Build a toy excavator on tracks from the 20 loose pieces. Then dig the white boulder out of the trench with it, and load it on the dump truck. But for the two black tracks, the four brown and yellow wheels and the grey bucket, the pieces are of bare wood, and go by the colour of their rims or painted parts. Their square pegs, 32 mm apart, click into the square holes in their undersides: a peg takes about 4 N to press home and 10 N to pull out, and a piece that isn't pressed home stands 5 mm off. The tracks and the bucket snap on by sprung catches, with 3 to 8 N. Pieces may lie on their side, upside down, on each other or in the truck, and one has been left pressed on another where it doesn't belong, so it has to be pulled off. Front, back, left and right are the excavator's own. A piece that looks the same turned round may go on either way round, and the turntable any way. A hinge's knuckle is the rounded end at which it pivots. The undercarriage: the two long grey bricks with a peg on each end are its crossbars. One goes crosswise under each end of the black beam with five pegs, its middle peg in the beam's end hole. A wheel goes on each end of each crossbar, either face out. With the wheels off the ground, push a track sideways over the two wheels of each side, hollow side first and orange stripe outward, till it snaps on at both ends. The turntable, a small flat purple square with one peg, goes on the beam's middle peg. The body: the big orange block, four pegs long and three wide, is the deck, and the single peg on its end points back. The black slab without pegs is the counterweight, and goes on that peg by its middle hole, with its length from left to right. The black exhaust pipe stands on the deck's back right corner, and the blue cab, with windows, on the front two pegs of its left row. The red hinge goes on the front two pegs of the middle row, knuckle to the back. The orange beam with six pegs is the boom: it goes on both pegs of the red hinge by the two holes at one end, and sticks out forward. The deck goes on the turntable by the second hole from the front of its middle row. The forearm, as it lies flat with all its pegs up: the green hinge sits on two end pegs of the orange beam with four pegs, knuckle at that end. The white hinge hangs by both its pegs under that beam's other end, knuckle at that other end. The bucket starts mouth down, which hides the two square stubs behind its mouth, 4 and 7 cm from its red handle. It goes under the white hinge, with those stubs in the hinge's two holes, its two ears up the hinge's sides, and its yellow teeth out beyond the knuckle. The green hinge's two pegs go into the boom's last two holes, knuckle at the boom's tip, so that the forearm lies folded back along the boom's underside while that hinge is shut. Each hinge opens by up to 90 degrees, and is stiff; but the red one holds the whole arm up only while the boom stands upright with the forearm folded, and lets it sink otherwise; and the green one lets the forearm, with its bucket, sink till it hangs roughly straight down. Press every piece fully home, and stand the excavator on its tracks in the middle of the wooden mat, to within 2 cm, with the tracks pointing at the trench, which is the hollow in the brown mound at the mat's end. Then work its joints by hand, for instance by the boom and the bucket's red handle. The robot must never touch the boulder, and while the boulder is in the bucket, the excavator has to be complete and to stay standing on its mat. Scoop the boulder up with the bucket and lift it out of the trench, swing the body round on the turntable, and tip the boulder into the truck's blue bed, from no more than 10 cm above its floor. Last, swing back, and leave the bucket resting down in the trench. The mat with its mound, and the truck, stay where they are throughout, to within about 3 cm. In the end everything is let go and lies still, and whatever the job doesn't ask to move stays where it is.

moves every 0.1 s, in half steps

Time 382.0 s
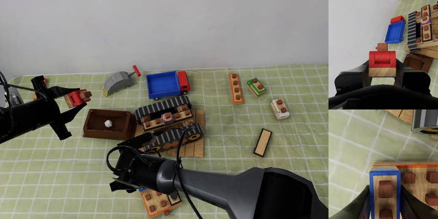C557 R476670301494598517593499538031 L443620338548551571533564431031

R498504501501500502514
R498504501501500502507
R498504501
R500510500
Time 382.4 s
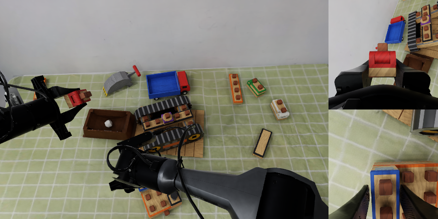C557 R476669301493598517593500538038 L443620338548551571533564431031

R502512499
R502512499
R500512500
R505496496
R507480490498500496500
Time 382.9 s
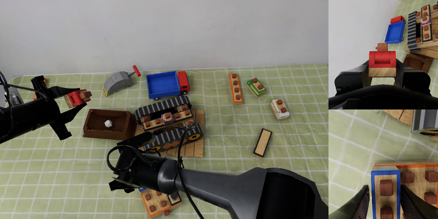C557 R476669301492598518593500538038 L443620338548551571533564431031

R516452486498500501500
R521426484502500508500
R520432486502500508500
R531438481501500517540 L520500495500508500490
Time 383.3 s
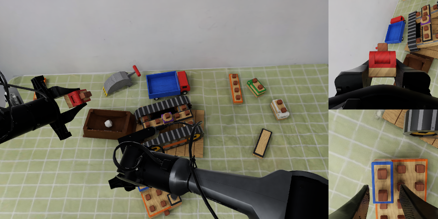C557 R478659300488597520592504538045 L443620338548551571533564431031

R544442477502500523540 L540502490500514500490
R541448479503500525529 L543502489500514500490
R528452489507500530510 L560502483500520500490
R521458497507500530500 L575502476500526500490
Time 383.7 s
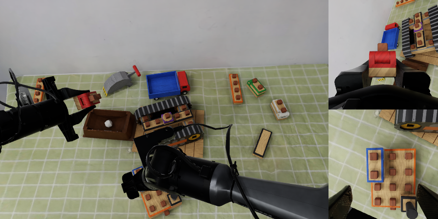C557 R484651297475594522591515539081 L451620336555551566527564428031

R519460498508502532500 L584502472500528500490
R515460500508502532500 L584502467500530500490
R512460503509504533500 L584502463500530500490
R511460504509504533500 L581502460500530500490
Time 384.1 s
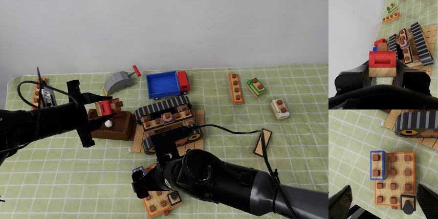C557 R488645296460588527588528539081 L465620330565552556515563424031

R509460505509504533500 L579502456500530500490
R509460505509504533500 L577502453500530500490
R509460505508504532500 L576500451500530500490
R509454505512504534500 L574502446500530500490
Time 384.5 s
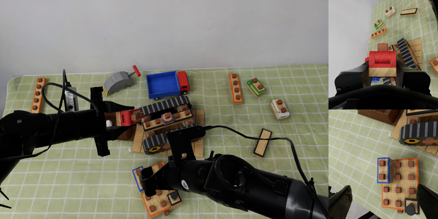C557 R489640297448580531583539539081 L476621324572552546504563422031

R511448506513506538500 L573500444500532500490
R509458505513504532500 L555500457500524500490
R510454507512506534500 L544500462500520500490
R514450507513506538500 L539500464500518500490
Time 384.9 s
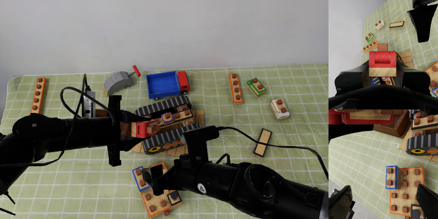C557 R492633297435565538575551541081 L486621316579552534493562422031

R519442507516506543500 L528500474500514500490
R519440507518506547500 L516500486500508500490
R519442507519506546500 L508500494
R519444509521506545500 L506500495
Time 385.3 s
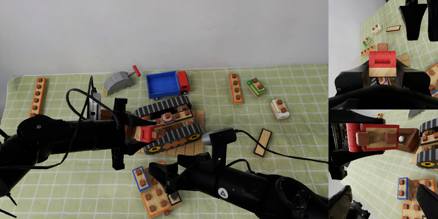C557 R495625298423544546563564544081 L488621313580552531490562422031

R518448514521508545500 L505500496
R514452516520506543500 L505500497
R509464514517504532500 L504500498
R505472515515506526500
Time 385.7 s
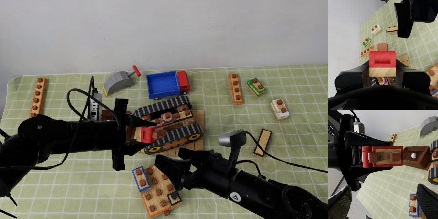C557 R497620299417523551550571549081 L489621313580552531489563423031

R504480518515506522500
R504488522515508522500
R504494522510508517500
R506496522509508515500
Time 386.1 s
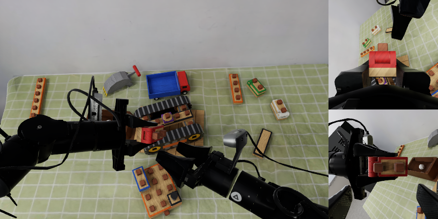C557 R497618301417510554543573553081 L489621313580552530489563423031

R508496523509508515500
R509498520510508513500
R507498514506506508500
R505500511504504503500
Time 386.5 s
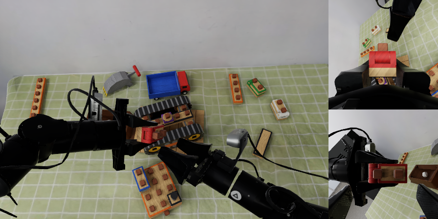C557 R498617303418503557540573555081 L489621313580552530489563423031

R504502509
R504504509
R503504507
R503504505
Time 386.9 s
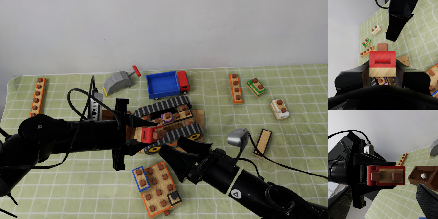C557 R498617304418502557540573555081 L489621313580552530489563423031

R501502502
hold
hold
hold
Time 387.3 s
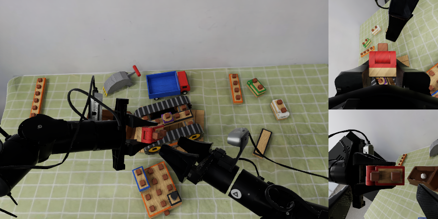C557 R498617304418503558541573555081 L489621313580552530489563423031

R484502514497502499500
R472504524496504500500
R465500529494504501500
R470494521
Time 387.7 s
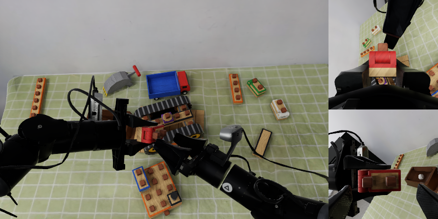C557 R495619308420505559543574552081 L489621313580552530489563423031

R473492517
R475494514
R477496513
R478494510
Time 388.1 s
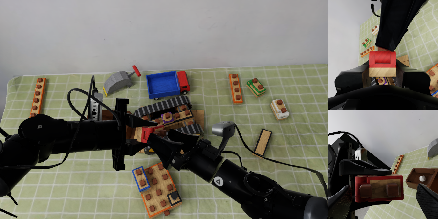C557 R492619311420505560543575551081 L489621313580552530489563423031

R480494509
R482492508
R483492506
R483492506
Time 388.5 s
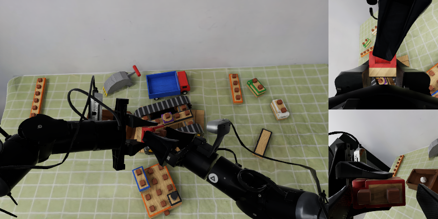C557 R490619312420505560543575551081 L489621313580552530489563423031

R486492504
R490492502
R493492499
R493492499
R493492499
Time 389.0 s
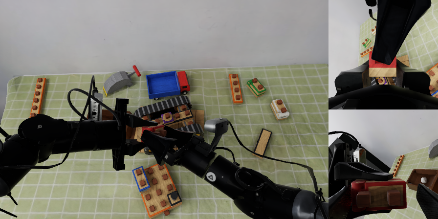C557 R489619313420505560543575551081 L489621313580552530489563423031

R493492499
R496494500
hold
hold
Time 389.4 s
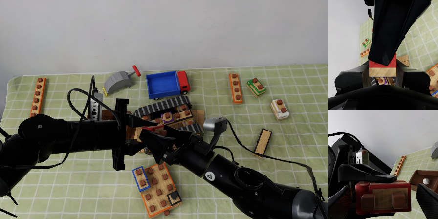C557 R488618313420504560542575551081 L489621313580552530489563423031

hold
hold
hold
hold
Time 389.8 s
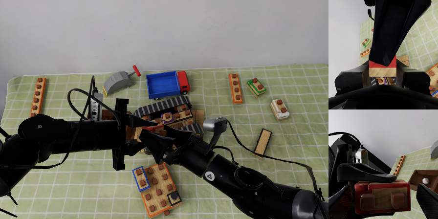C557 R488618313420505560542575551081 L489621313580552530489563423031

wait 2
R498500496
R496500495501496502500
R496500495
hold
R498498496
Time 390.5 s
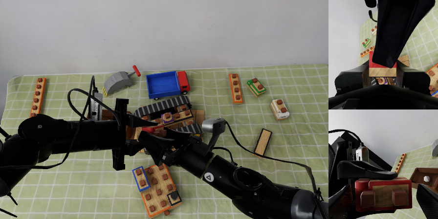C557 R488619312419505558542575551081 L489621313580552530489563423031

R499496498
R499496498503500501468
R499498498501500502468
R500500500501500502482
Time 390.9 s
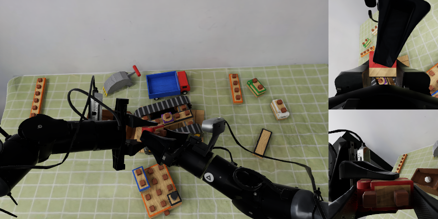C557 R487618312419504558541575552063 L489621313580552530489563423031

R501500502500500500488
R500500500500500500488
R502500499500500500488
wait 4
L502500499500500500515
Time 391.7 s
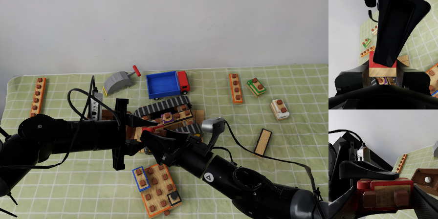C557 R487618312419504558541575552063 L489621313580552530489563423033

L500500500500500500515
L500500500500500500511
hold
hold
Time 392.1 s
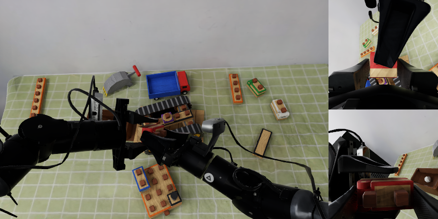C557 R487619312419504558541575552063 L489621313580552530489563423045

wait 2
L495496498
L489494496
R494506505503500492490 L479488492
R490514511505500482490 L471480489
R482526519508500470490 L459474484
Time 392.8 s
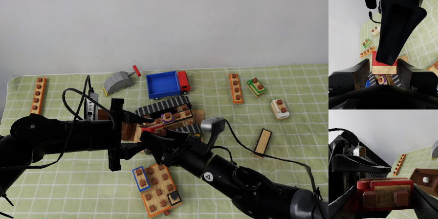C557 R487619312419507558544572554063 L486619312581551530490562422045

R477536526509500458490 L453470480
R475542527510498451490 L459486488508504507500
R478544528509496449490 L468504497515506513500
R482548524508494450490 L470520507525510521500
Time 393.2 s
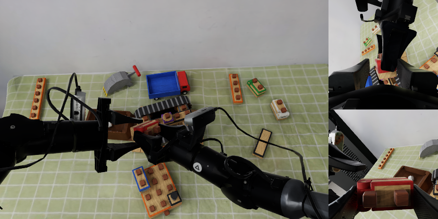C557 R483624316421522557558555560063 L481617311580552530486564425045

R484548523508494450490 L466526512533514529500
R486550518506490451490 L462530513537516531500
R487550515505488449490 L460534514538516533500
R490546511504486452490 L458536513536518534500
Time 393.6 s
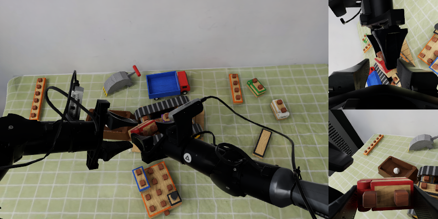C557 R481630319426539554567536565063 L476621312575558532469573439045

R492542511507484453490 L456538514534518535500
R494542507505482454490 L455536512535518537500
R495542504505480454490 L455536512535518537500
R498542501505478454490 L453536513532520536500
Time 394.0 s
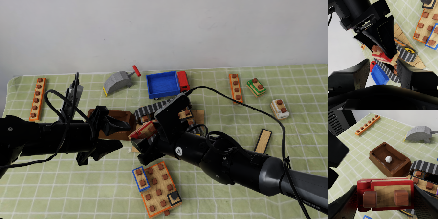C557 R481635320431552550567519572063 L471625314569564534453576455045

R499542498503476454490 L453534513532520536500
R500542496502472457490 L454534510530522537500
R498540492500472458490 L454534510530522537500
R499540487497470461490 L451534509529522537500
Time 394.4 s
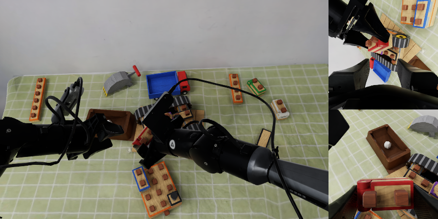C557 R481642320440568541556499583063 L465629315561570537433571477045

R502538486497470461490 L451534509529522537500
R503538483498466463490 L451532508527524538500
R501538479495464465490 L451532508527526538500
R502536475494462468490 L451530508525526539500
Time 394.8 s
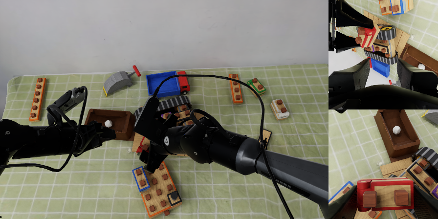C557 R481647318448579531538489592063 L458633316554575539419559497045

R501536473493462470490 L452530505524526537500
R502534471492460473490 L452530505522526538500
R501532469490460474490 L451530503522528538500
R502530466489458476490 L451528503520528539500
